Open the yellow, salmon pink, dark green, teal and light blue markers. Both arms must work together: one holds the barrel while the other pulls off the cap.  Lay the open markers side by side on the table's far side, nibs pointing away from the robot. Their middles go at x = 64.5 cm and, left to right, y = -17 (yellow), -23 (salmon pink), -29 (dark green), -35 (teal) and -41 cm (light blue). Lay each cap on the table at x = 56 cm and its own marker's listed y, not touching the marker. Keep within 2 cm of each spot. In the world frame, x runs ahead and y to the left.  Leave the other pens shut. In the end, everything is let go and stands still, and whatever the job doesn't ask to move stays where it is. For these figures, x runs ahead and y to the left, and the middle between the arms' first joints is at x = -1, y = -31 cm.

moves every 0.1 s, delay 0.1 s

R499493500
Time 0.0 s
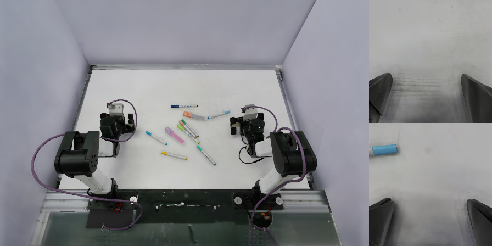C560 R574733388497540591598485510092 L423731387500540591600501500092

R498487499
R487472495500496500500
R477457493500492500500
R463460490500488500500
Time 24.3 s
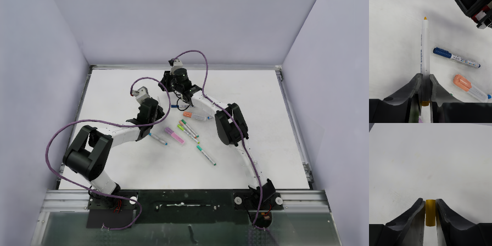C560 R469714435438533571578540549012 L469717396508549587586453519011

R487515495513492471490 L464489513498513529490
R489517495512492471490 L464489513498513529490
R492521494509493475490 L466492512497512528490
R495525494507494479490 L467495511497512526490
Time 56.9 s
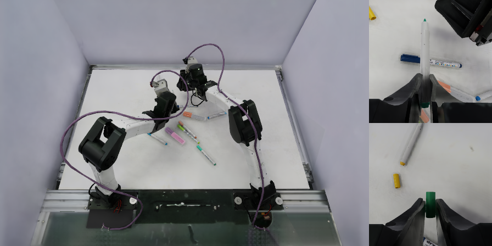C560 R493715435451550571587526542012 L487712403512546588592462507011

R500514501508494476490 L468509508491506533490
R500517501507495480490 L468515506491504531490
R500522500505497487490 L472519502492503525490
R500524501503498491490 L477519499493501518490
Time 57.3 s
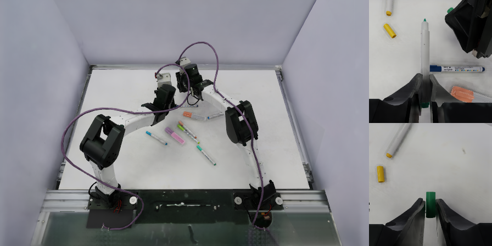C560 R494718435457554572587505549012 L481712407505550586599486502011

R499521500502499495490 L481515499494500513490
R497521500502500497490 L484512499496499509490
R497520500502500498490 L486512499496499507490
R496520500 L487511499497498506490
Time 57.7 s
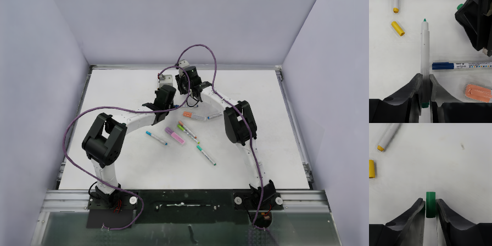C560 R494722435458556572587501550012 L479715407503553585600495500011

R496519499 L487512499497498505490
R496517499 L487512499497498504490
R496516499 L488511499498498504490
R496516499 L488511499498498504490
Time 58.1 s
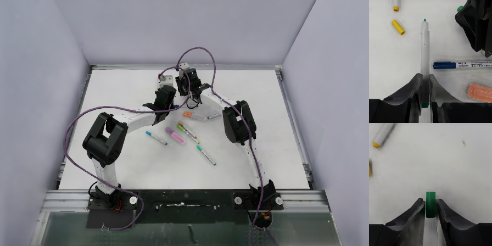C560 R494725435459556572587500550012 L479716407502553584600496500011

R496514499 L488512498497498504490
R496513498 L487512497497498504490
R496511498 L487512497497498504490
R496510498 L487511497497498504490
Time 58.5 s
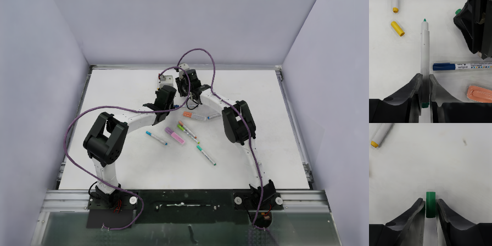C560 R494727435458555572587500550012 L479716408502553585600496500011

R497510498 L487511497497498504490
R496510498 L487512496496498505490
R497509498 L486512496496498505490
R497507498 L486512496496498505490
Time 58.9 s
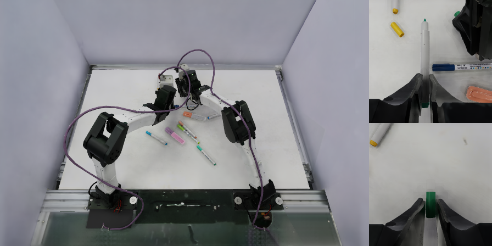C560 R494728435459555572587500550012 L480716408503553585600496500011

R497505499 L486511496496498504490
R497505499 L486511496496498504490
R497505499 L486511496496498504490
R497505499 L487511496496498504490
R497505499 L487511496496498504490
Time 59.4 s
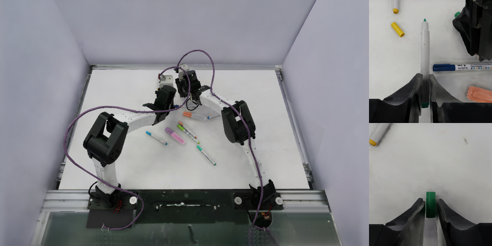C560 R494728435459555572587500550012 L479716408502553585600496500011

R497505499 L488511495496498504490
R497505499 L490511495496498504490
R497505499 L490511495496499504490
R497504498 L490511495496499504490
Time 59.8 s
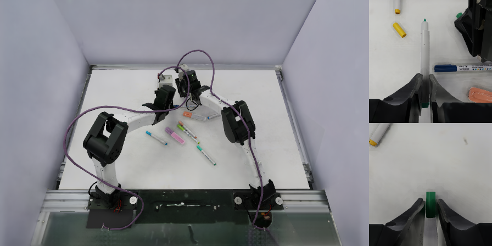C560 R494728435459555573587499550012 L479716408502553585600496500011

R498503498 L490511495496499504490
R499502499 L490511494496499504490
L490511494496499504490
L491510495497499504490
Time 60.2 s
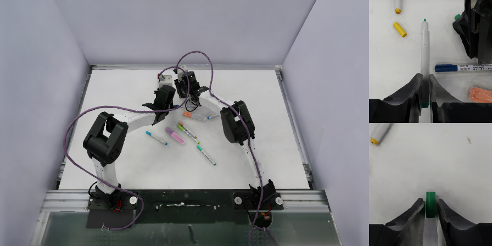C560 R493729435459555573586499550012 L478717408501553585600497500011

L493508496497499504490
L493508496497499503490
L493507496497499503490
L494507496497499503490
L494507496497499503490
L494507496497499503490
R501502500 L494507496497499503490
R501504499 L494507496497499503490
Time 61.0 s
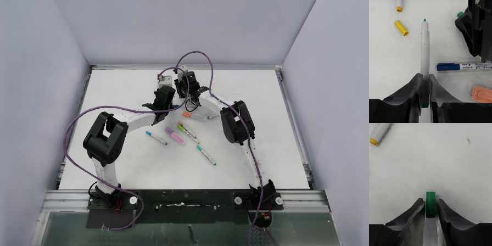C560 R493729435459555573587498550012 L478717408501554584600497501011

R502509498 L494506497498499503490
R502513498 L495505498
R501513499 L496504499
R500512500 L497503499
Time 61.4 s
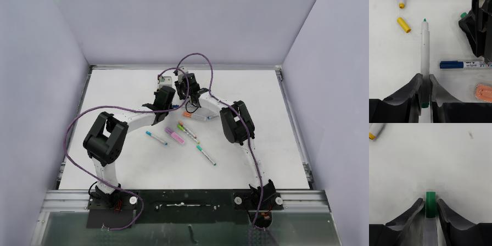C560 R494732434459556572587498550012 L477718407499555584600500501011

R500509501 L498502499
R500507501 L498502499
R500504502 L498502499
R500504501 L498502499
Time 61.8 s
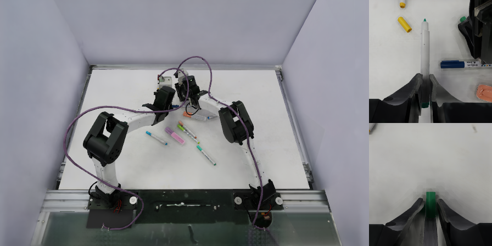C560 R494735434459555573587498550012 L477718407499555584600500501011

R500504500500500500529 L498502499
R501504499499500499529 L499502499
R501504499499500499526
R501504499
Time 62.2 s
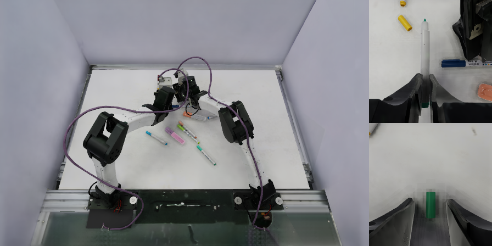C560 R493735435459554573587498550039 L476719407499555583600500501011

R502504499
R502504499
R501504499
R501502499
R501500499
R501487499501500501500
R501473500503500502500
R500459501505500503500
R500444501507500505500
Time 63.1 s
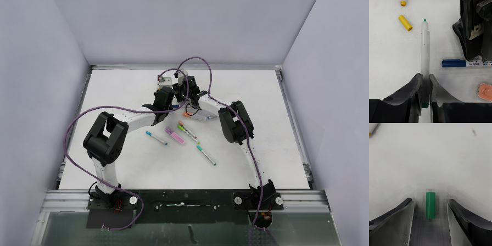C560 R493735435459554574587498550039 L476719407499555583600500501011

R500435502508500505500
R501430497509500506500
R503431492509499505500
R509446477506499504500
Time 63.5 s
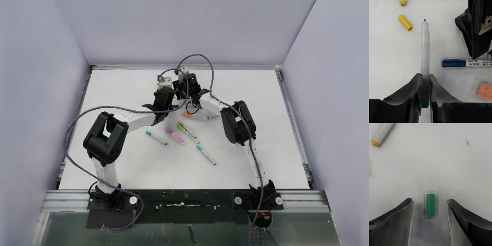C560 R494728434458550575587498550039 L476719407499555583600500501011

R511458468504498502500
R511466467503498502500
R509466466503498502500
R508466465504497503500
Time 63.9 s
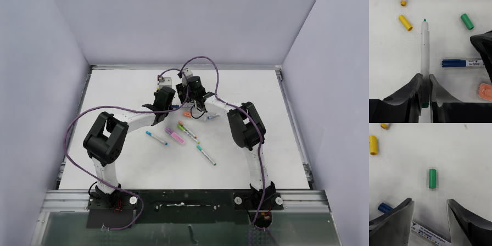C560 R498724424458552574586498551039 L476719407499555583600500501011

R510467460503497502500
R506466472504498503500
R506466472504497503500
R508470470504497503500
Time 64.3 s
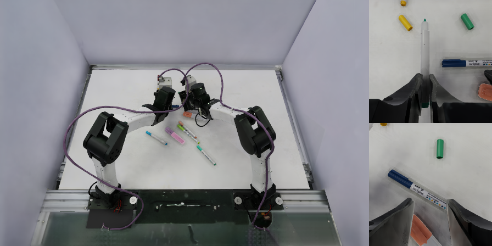C560 R502723412457554572585498553039 L476719407499555583600500501011

R512476460502497502500
R507475469502497503500
R505473471503497503500 L502499506
R507475469503497503500 L504499511
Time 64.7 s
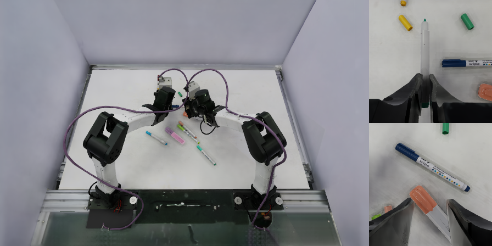C560 R506722402456556570584497554039 L476719407499555583600500501011

R509481466501497502500 L505497513
R506483473502498502500 L511491527502500498490
R502483483502498503500 L516485538504500497490
R501489487502499503500 L518484541504501497490
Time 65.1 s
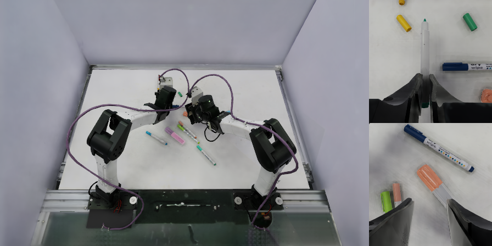C560 R509721392455557569583497556039 L477721411497556583600501502011

R500492492502499503500 L519488541503501498490
R498490496503499503500 L519490540
R496488500503500504500 L521489543
R496487501503500504500 L516490532501502499490
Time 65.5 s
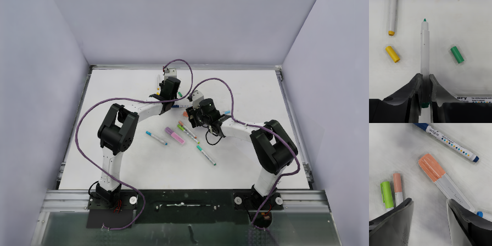C560 R511723390455558568583497556039 L482720424497553585600499504011

R497489500503500503500 L515491530
R497491499502500503500 L516493531500503499490
R497492499502500503500 L521490541501503498490
R497491499502500503500 L517492531500503499490
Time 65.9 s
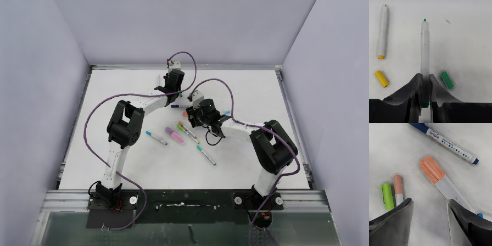C560 R510723390455557569583497556039 L487719435497551586600499504011

R498491500 L515494529499503499490
R498492499 L516495529499503499490
R498491499 L517493528499503499490
R498492499 L513502520498503500490
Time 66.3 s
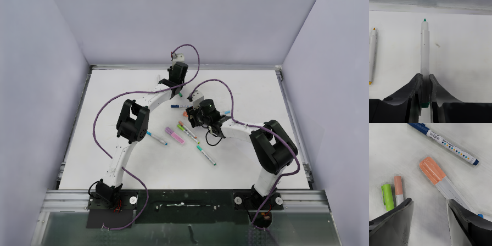C560 R510723390455556569582497556039 L491718447497549587600497504011

R498492499 L508511510495503501490
R498491499 L506520504494503501490
R498491499 L504525502494503501490
R498492499 L503519499495503501490
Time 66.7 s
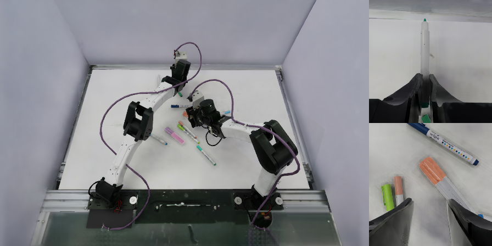C560 R510723390454556569582497556039 L493723451497551586600499504011

R498492499 L504515499496503500490
R498492499 L505509500497503499490
R498492499 L506504502499503498490
R498491499 L506504502499503498490
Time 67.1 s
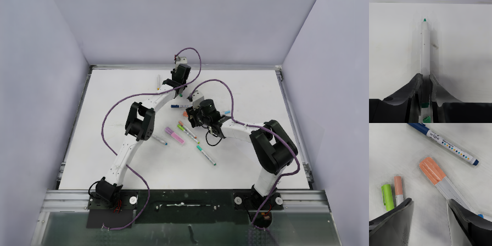C560 R510723390454556569582497556039 L493731450496555583600502504011

R498492499 L506503502500503498490
R499492499 L506500502500503498490
R499492500 L506500503501503497490
R499492500 L506502503501503497490
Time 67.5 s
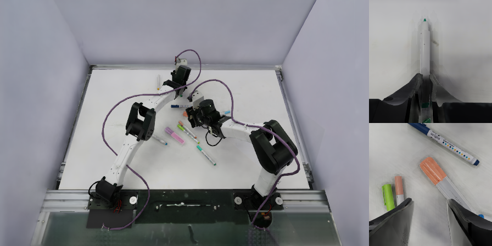C560 R510723390454556569582497557039 L492733450495556583600502504011

R499492500 L506502503501503497490
R499491500 L505506502500502498490
R499492500 L505508501500502498490
R499492500 L505507501500502498490
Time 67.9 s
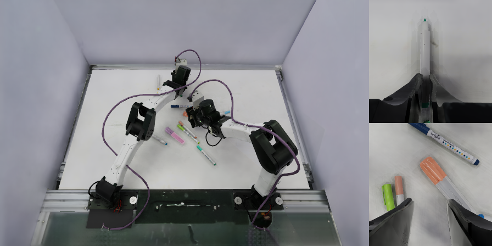C560 R510723390454556569582497557039 L493734451496556583600502504011

R499492500 L505504501500502498490
R499492500 L505502501500502498490
R499492500 L505502501500502498490
R499492500 L505501501500502498490
R499492500 L505501501500503498490
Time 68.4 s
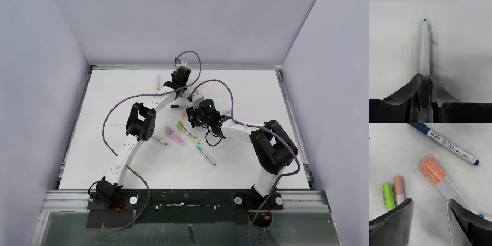C560 R510723390454556569582497557039 L493735451496556583600502504011

R499494500 L505502501500503498490
R499497500 L505502501500502498490
L504501500
L504502500
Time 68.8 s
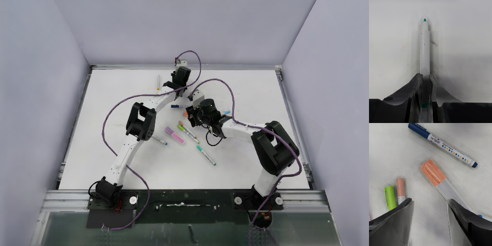C560 R510721390454554570583498556039 L493735451496555583600501504011

L504502500
L504502500
L504502500
L504502500
L504502500
L504502500
L504502500
L504502500
L503502500
L502501500
hold
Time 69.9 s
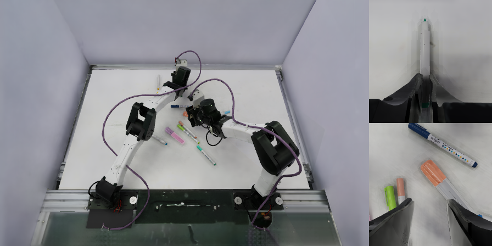C560 R510721390454554570583498556039 L494735451498555583600500502011

hold
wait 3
L501501499500501500530
L501501500500501500530
L500501500500500500527
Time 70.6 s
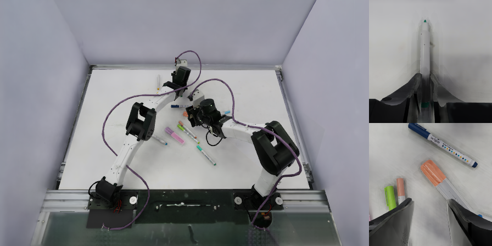C560 R510721390454554570583498556039 L494735451498555583600500502025

L500502499
hold
hold
hold
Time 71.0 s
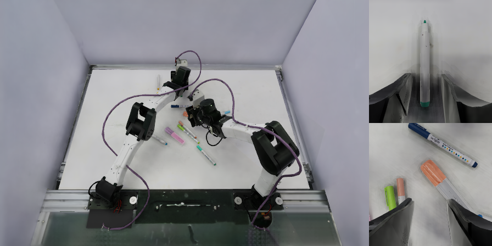C560 R510721390454554570583498556039 L494735451499555584600499502040

L499499499
L499498499
L500484500502500500500
L500471500504500499500
L500456501506500498500
L501442502508500497500
L501433502509500496500
L499426497510499494500
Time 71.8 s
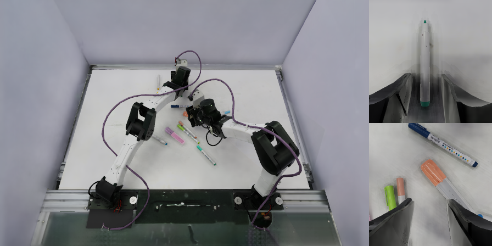C560 R510721390454555570583498556039 L494734451499555584600499502040

L497424492511499492500
L492431479510498487500
L491437471511497482500
L492444473510497480500
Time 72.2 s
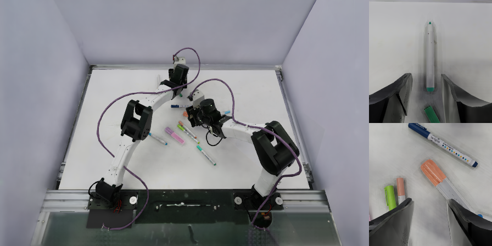C560 R510721390454555570583498556039 L492727446500554584600497502040

L493444474512497477500
L494445475512496475500
L490450467511496475500
L495450480511497479500
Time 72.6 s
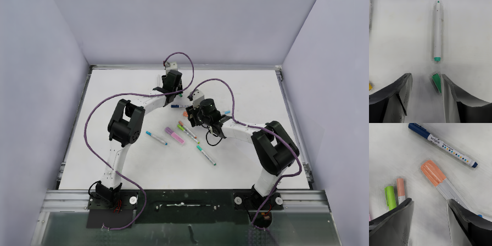C560 R510721390454554570583498556039 L487724433505554584598483505040

L496448480512497478500
L496450478512497477500
L490457465509496476500
L493457476509497481500
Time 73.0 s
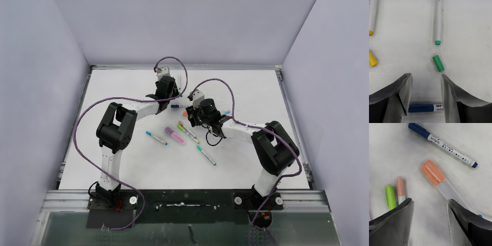C560 R510721390454554570583498556039 L484720424510551585594468508040

R496501499500499500522 L494454478510497480500
R492501499500498500522 L494455476510497479500
R487502498500497500517 L489462464508497477500
R490504499 L492463475508497481500
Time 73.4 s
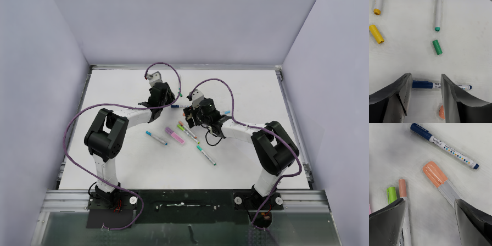C560 R508720390453554570582498557061 L480717414515548586589455510040

R484508498499496499500 L493460476509497480500
R477512498498495498500 L493461474509497479500
R468512497498493498500 L488467462507497478500
R475512497498494498500 L492467473507497482500
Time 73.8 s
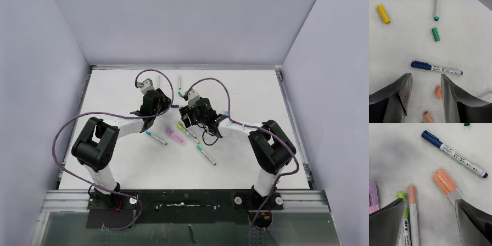C560 R502719390450553568580498560061 L477714403519545587581442512040

R483513496498496498500 L493465475508497480500
R490514498498497498500 L493467476508497480500
R490515499499497498500 L490474469506497481500
R490514498499497498500 L492473475506498483500
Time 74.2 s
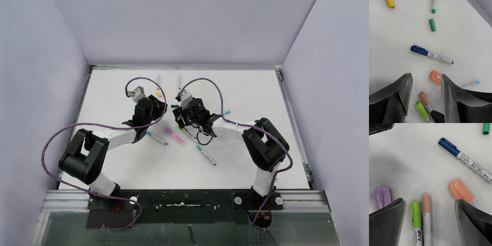C560 R496721389447554566577498564061 L473711394522541589571431514040

R494514498 L495473481507498485500
R497513500 L496478485507499487500
R499512501 L495483485505499488500
R499511502 L496483488505499490500
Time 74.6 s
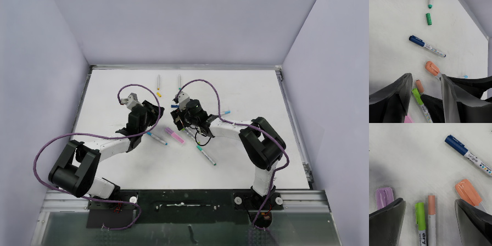C560 R494723388447555564576498565061 L471709387524537590563424515040

R499510502 L498484493506499492500
R499510501 L500486497506499493500
R500510501 L500491499505499495500
R500510501 L500491499505500496500
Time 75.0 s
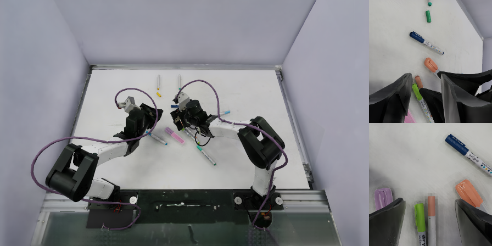C560 R494724389446555564576498565061 L470709385525536590559421515040

R500510500 L501493500505500496500
R500510500 L501497500504500497500
R501510500 L500497500503500497500
R501510500 L500495500503500497500
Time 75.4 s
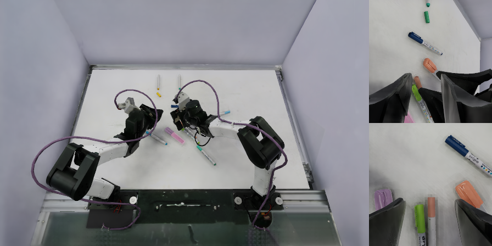C560 R494724389446555564576498565061 L470710385525534591558420514040

R501510500 L500492499503500497500
R501510500 L500491500503500497500
R501510500 L500492499503500498500
R501509499 L500492499503500498500
